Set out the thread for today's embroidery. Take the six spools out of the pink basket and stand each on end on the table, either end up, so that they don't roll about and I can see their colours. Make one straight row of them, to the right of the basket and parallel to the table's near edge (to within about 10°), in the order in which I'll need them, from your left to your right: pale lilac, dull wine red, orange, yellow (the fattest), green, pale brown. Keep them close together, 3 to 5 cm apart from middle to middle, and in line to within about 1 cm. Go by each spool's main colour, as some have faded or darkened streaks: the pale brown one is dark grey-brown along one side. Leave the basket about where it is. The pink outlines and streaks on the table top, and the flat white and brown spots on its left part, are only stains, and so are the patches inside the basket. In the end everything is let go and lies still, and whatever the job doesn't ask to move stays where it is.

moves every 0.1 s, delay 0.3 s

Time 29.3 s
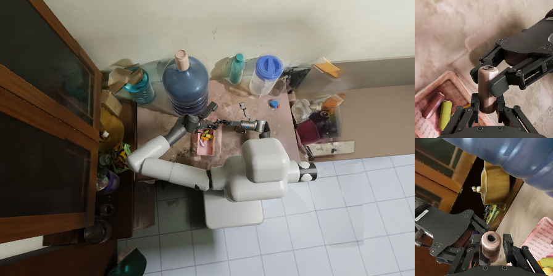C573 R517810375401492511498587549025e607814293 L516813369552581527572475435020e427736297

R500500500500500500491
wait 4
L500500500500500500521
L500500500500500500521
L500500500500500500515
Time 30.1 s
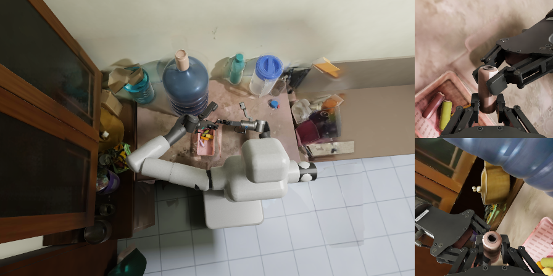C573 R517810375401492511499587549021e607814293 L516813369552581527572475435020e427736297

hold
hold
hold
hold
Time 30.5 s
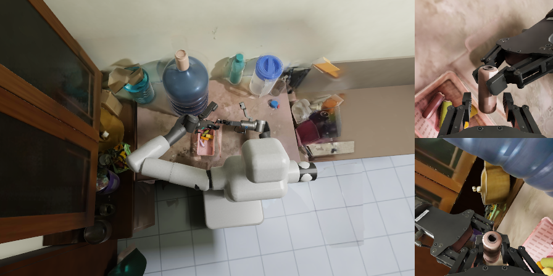C573 R517810375401492511499587549021e607814293 L516813369552581527572475435039e427736297

L488481494
L476463487
L483470497
L496488503
L500497501
L500498501
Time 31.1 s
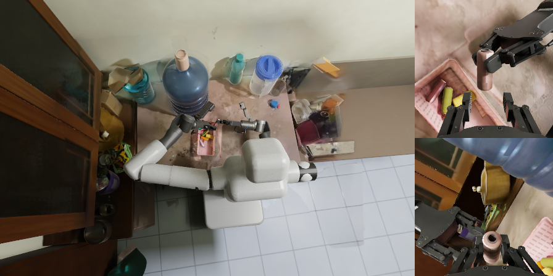C573 R517810375401492511499587549021e607814293 L511806365552581526572474435040e425737290

L500498501
L500498501
L500498501
hold
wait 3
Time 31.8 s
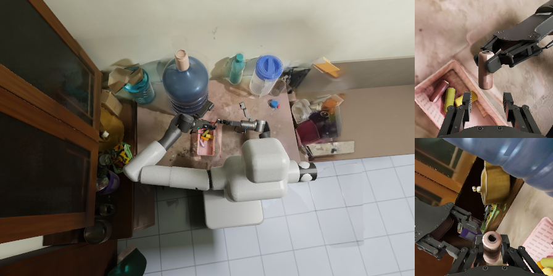C573 R517810375401492511499587549021e607814292 L510804366552581527572475435040e425737288

R509506506502504498490e503500496
R535523521506513493490e511501486
R572544536512523484490e521501474
R609556540517529475490e529498463
R636554533521530468490e535494457
R649543520523527461490e537489454
R646526505522521458490e535485456
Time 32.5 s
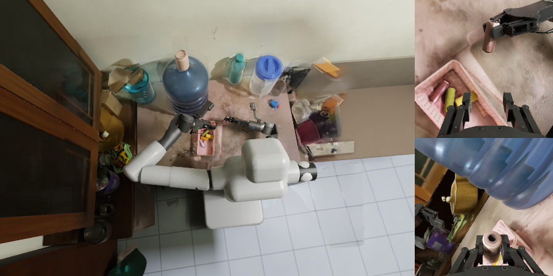C573 R538822386406506533525578558021e613814286 L511804366552581527572475435040e425737288

R628509494520514460490e531483462
R597499489515508467490e525484471
R556496491508503480490e515489482
R521497496503501492490e506495493
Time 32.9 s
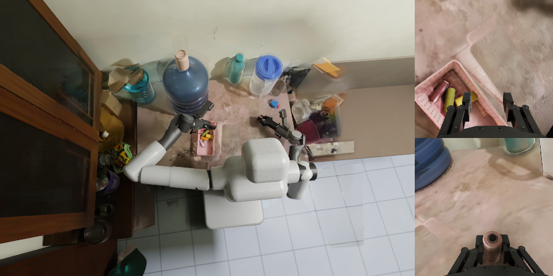C573 R597837393436534569577526558021e626810269 L510804366552581527572475435040e425737288

R504499498
hold
hold
hold
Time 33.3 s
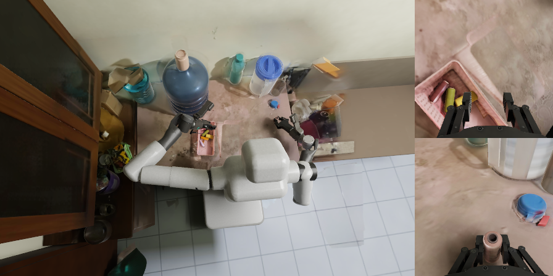C573 R617835390450541576583500555021e632806262 L510804366552581527572475435040e425737288

hold
L500502500500501501500e500499503
L502506499501505504500e502496509
L506513498501510507500e504492519
L508519496501515510500e506488527
L508524493501519513500e510486533
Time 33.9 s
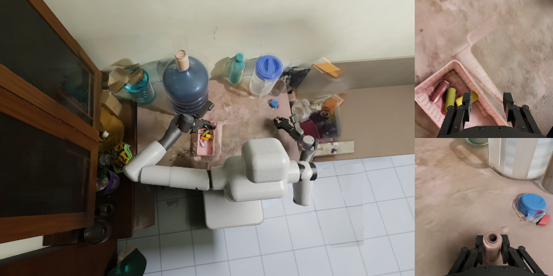C573 R617836390450541576583500555021e632806262 L511805366552581527571476434040e425736289

L508528491501522515500e513484538
L506531490501525516500e517483540
L502532490501527517500e521483541
L498531490500526518500e524484540
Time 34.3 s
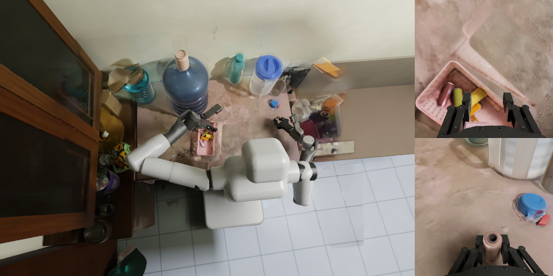C573 R617836390450541576583500555021e632806262 L513812365543588519557490418040e428732300

L495528491500526519500e527486538
L493525493500525518500e527488534
L491522494500521516500e526490529
L491517496500518514500e523492523
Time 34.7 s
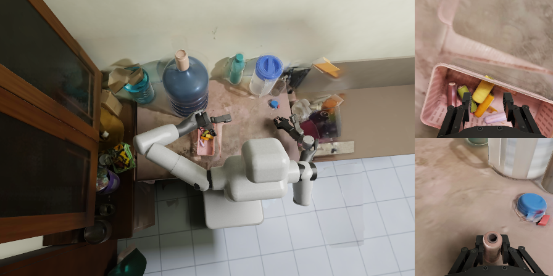C573 R617836390450541576583500555021e632806262 L513824362524597509522503403040e437725316

L493512498499514511500e519494518
L496508499499508506500e512497511
L498505498499503502500e504499504
L499503498
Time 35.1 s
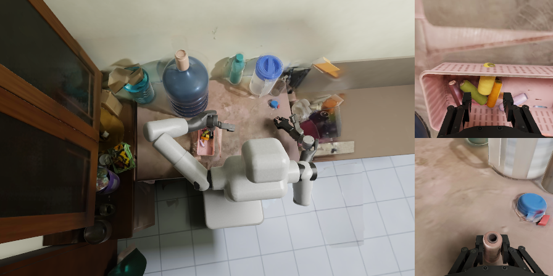C573 R617836390450541576583500555021e632806262 L510831361504600506492506401040e447721326

L499502499
L499502498
L499502498
hold
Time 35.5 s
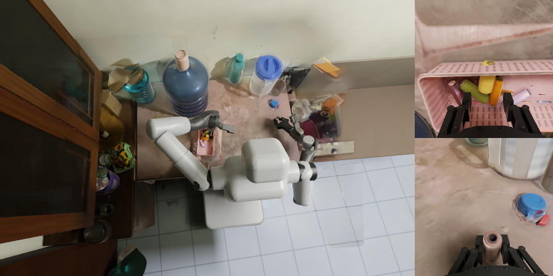C573 R617836390450541576583500555021e632806262 L509832361501600506487506401040e449720328

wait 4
R500502500 L501506500500499500510
R500503500 L501512500500499500510
R500504500 L501515500500498500506
R499504500 L501514501e496520503
R499503500 L501509500e495517501
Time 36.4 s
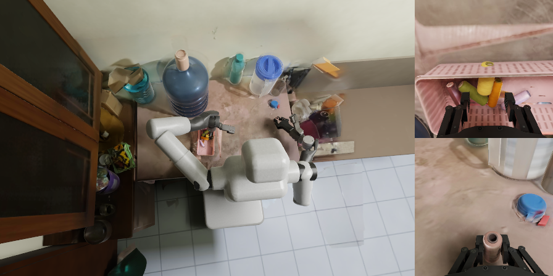C573 R617836390450541576583499555021e632806262 L509834360501600505487505401046e449722329

R499503500 L502509499500498499493
R499503500 L501512501500498500493
R499504500500500499490 L501514501
R499504501 L501514501500498500500
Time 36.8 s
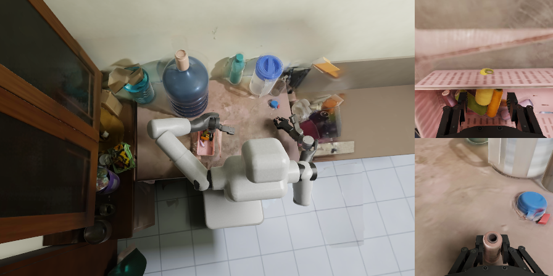C573 R617837390450541576583499555021e632806262 L509839360500600505489505401048e449727331

R499503500 L501509501e498512500
R499507500 L501509500e498512500
R499511500 L501511500
R499511500 L500510500
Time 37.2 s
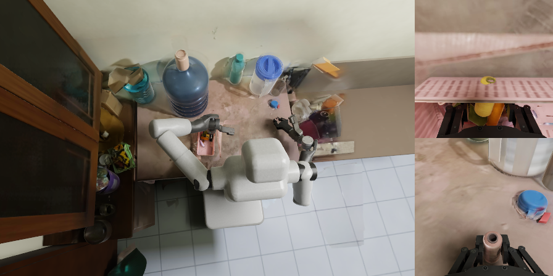C573 R617838390450541576583498555021e632806262 L509845360500600505491505401043e449731332

R500507501 L500506501
R500504502 L500505501
R499502501500500500515 L500503501500500500470
R499500501500500500515 L500501500500500500470
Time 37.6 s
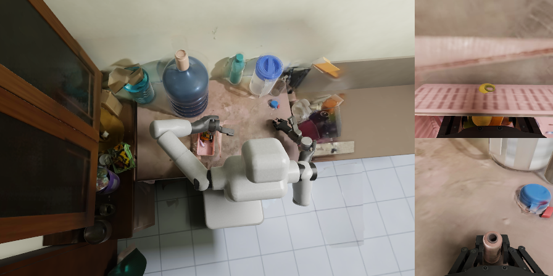C573 R617842389450542576583499555021e631806262 L509848360500600505492505400043e449735333

R499500501500500500511 L500500501500500500482
L500500501500500500491
L500500500501500500491
L500500500501500500491
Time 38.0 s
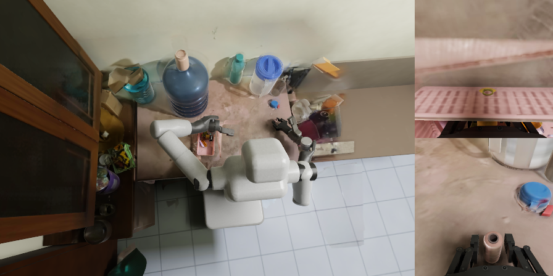C573 R617843389450542576583498555033e631806262 L509849360500600505492505400023e449736333

hold
R500495500 L499498501
R500490500 L499497501
R500488500 L499497502
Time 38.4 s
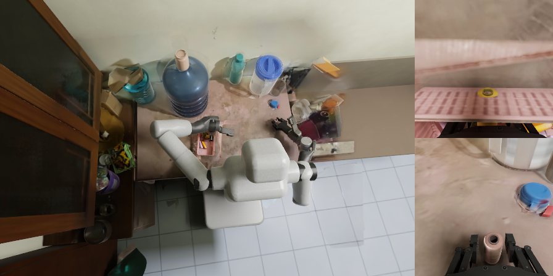C573 R617842390450542576583498555034e631806262 L510850360500600505491505401023e449736333

R500490499 L499497502
R500492499 L499497502
R501492499 L499497502e497503497
R501494499 L500498502e497504497
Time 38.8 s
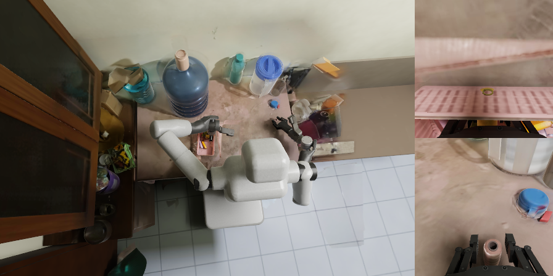C573 R617839390450542576583498555034e631806262 L509849360500600505491505400023e449736333

R500494498500500500508 L501498500
R500495498500500501508
R500495499500500501505 L500498501
R501496499 L500498502
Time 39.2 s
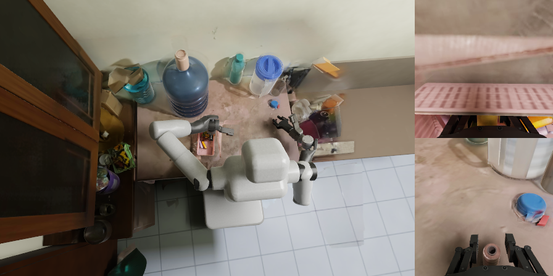C573 R617836390451542576583498555036e632806262 L509848361500600505491505401023e448736332

R500495499 L500498502
R500495499 L500497502
R500496499 L500497502
R501497498 L500498502
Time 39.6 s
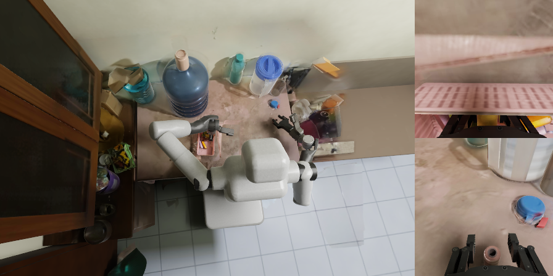C573 R617834390450541576584499555042e632806262 L509848360500600505491505400023e448736332

R501497498
R500497499
R500497499 L500499501
R500497499 L500499501
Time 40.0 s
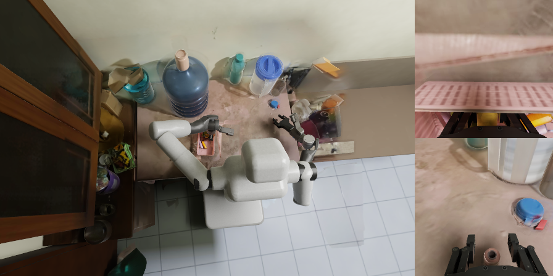C573 R617832390450541576584499555042e632806262 L509848361500600505491505401023e448736332

R500496499 L500499500
R500496499 L500499500
R501497499
R501497499 L500499500
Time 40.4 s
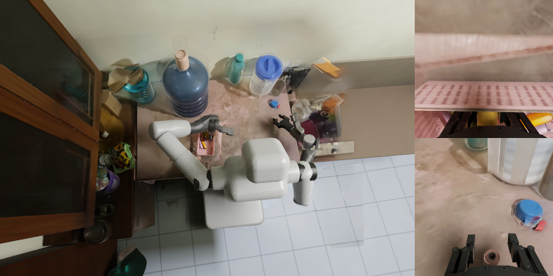C573 R617831390450541576584499555042e632806262 L509847361500600506491506401023e448736332

R500497499
R500498499
hold
hold
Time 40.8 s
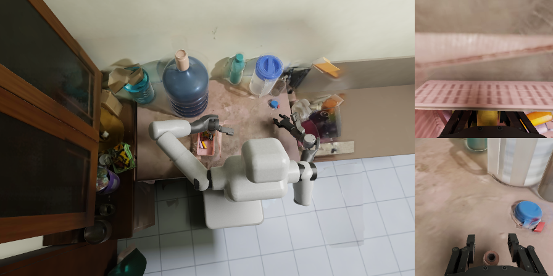C573 R617830390450541576584499555042e632806262 L509847361500600506491506401023e448735332

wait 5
L500494500
L500488500
L500485501
L500489501
L500489501
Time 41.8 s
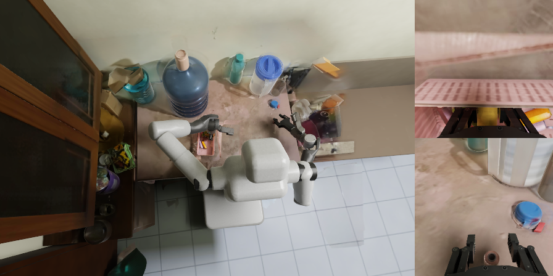C573 R617830390450541576583499555042e633806262 L509846361500600505491505401023e448735331

L500487500
L500485501
L500490501
L500490501
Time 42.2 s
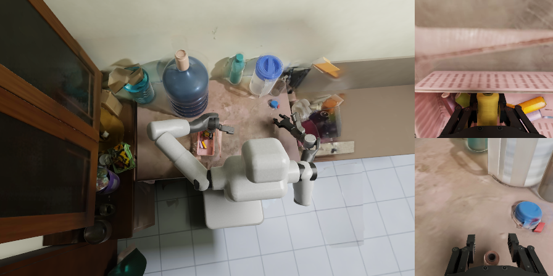C573 R617830390450541576583499555042e633806262 L509841361500600505491505401023e447732330

L500488500
L500485502
L500490501
R494500499504499496500 L502495503500497498490
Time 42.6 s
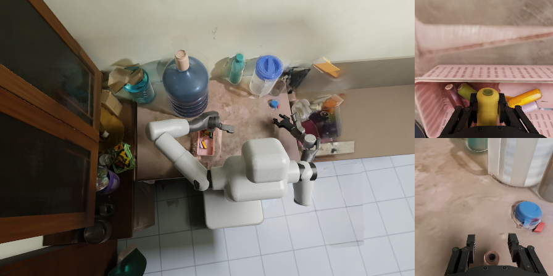C573 R617830390450541576583499555042e633806262 L508836361500600505491505401023e446729329

R488500498507498492500 L503498503500494497490
R484501496508497492500 L503499505500493496490
R490500497505498495500 L503501501500496497490
R490501497504499495500 L502501502500496498490
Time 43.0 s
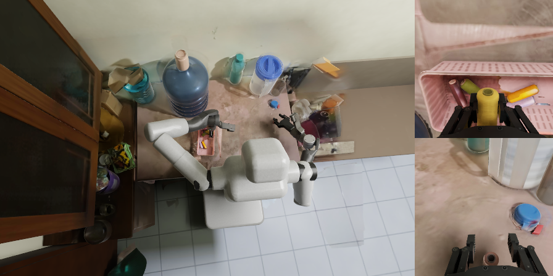C573 R616829390451540577583493556042e632805261 L509832362502600506494506400023e445727327

R488500498507499492500 L504500502500494497490e499499499
R484500496508497491500 L504500504500493496490e499499498
R489500497504498495500 L501500503500496498490
R490501497504499495500 L501500503500496498490
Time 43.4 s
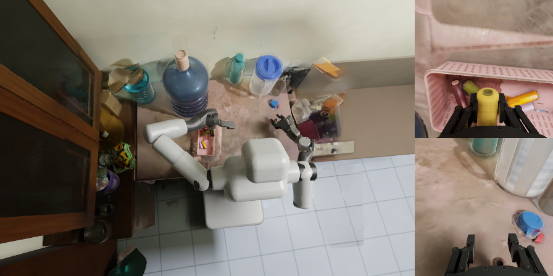C573 R612829389453538580580480556042e630805257 L510832363506600506502506400023e444729326

R488500498507498492500 L503499504500494496490
R484500496508497492500 L503500504500493496490
R490500497505498496500 L502501502500496498490e500497499
R489501497505499495500 L502501502500496498490e501496500
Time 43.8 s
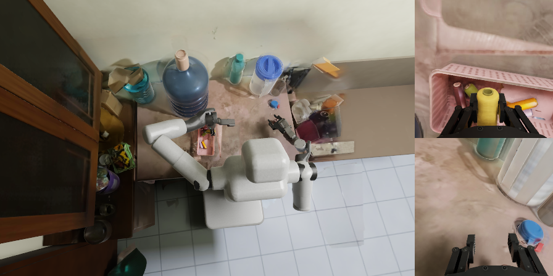C573 R607829388455536582576466556042e629803254 L512831364510599507510506401023e443729325

R488500497507498492500 L502499504501494497490
R483500495507497492500 L503499504501493496490
R490501498505499495500 L502501501500496498490
R489500497505498495500 L502501501499496498490e501497500
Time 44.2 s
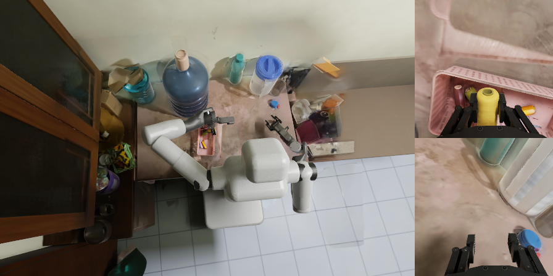C573 R603829387457533584570454554042e628802252 L513831365513599508518505402023e442729325

R488500497507498492500 L504500503500495497490e500497500
R484500496508498492500 L503499506501494497490
R489500497504498496500 L502500502500496498490
R489500497504498495500 L502501502500496497490
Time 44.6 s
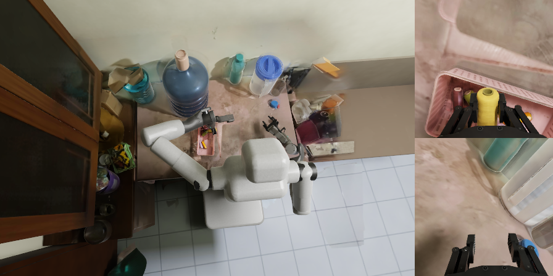C573 R599829386458530585563442552042e627801250 L514830366517598509526504404023e441730323

R487499497508498492500 L503500503500494496490
R483500495508497492500 L504500503500493496490e499499498
R490502497504498496500 L502501502500496498490e501495500
R490501498505498495500 L501500503500496498490
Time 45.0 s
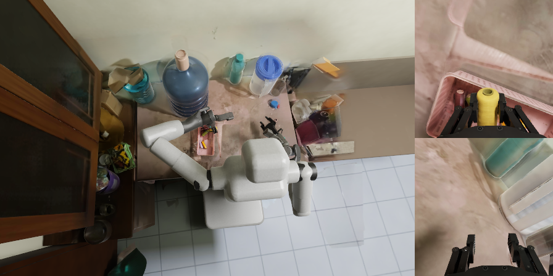C573 R594829385458527587555431547042e626801248 L515829368520597511533504406023e440731323

R488500497507498492500 L503500504500494497490
R483500495507498492500 L503500505501493496490
R489500497504499496500 L502500502500496498490
R489500497505498496500 L503500501500496498490e500498500
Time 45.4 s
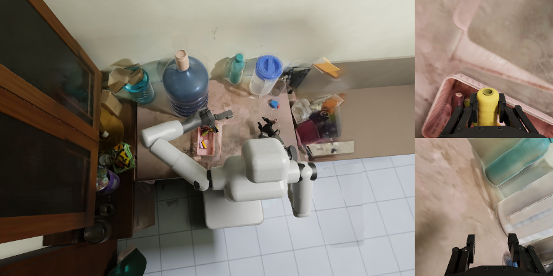C573 R590829384458523588546422542042e626800247 L517829369524596512540502408023e440731322

R488500497508498492500 L504500503500495497490
R484502495508497491500 L503500503500494496490
R489501497504498495500 L502501502500496497490
R489501497504498495500 L502501502500496498490
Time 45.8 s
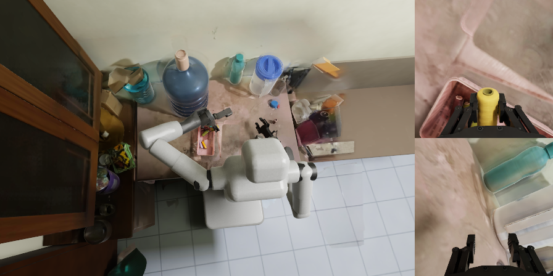C573 R585828383459519589537414536042e625800246 L518829370527595515547500412023e439732321

R487500497507498492500 L504500503500494497490
R484500496508497492500 L504499504501493496490
R490501497504498496500 L503500501500496497490
R490501497504498495500 L503501501500496497490
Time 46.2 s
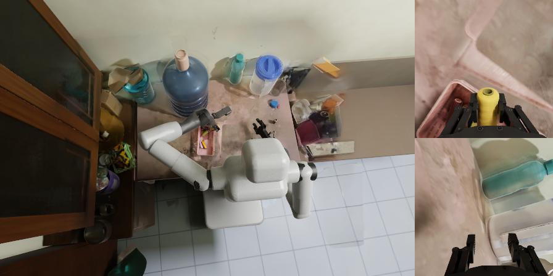C573 R581828382458516589526408529042e625800246 L519828372530594517554498416023e438733320

R487499497507498492500 L504500503500494497490
R484500496508498491500 L504500503500493496490
R490500498505498495500 L503500501500496497490
R489499499505498496500 L502501501500496498490
